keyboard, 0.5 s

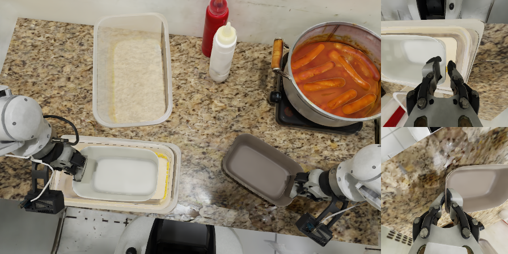R 265 728 18, -33 94 -10, -82 -23 52, 2. L -272 679 63, 15 95 -27, -98 17 6, 14. Camera 771, 0 97 24, 100 0 0

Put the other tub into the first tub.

R> a2 r29 s1 q1 x2 L> a1 r17 s1 k1 z24
